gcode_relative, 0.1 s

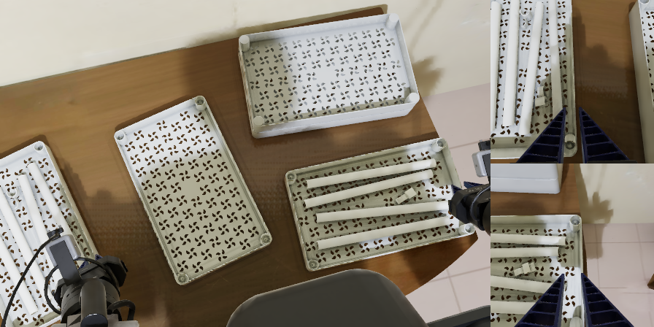R 243 -431 65, 56 -2 -83, -4 -100 0, 24. L 298 274 63, 58 12 -81, 20 -98 0, 20. Camera 146 22 1095, 24 -7 -97, -27 -96 0

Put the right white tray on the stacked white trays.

T1 G91 G1 X-2.0 Y-1.6 Z-0.9 A0.0 B0.0 C0.0 S23.0
T2 G91 G1 X0.0 Y0.0 Z0.0 A0.1 B0.0 C-0.1 S18.9
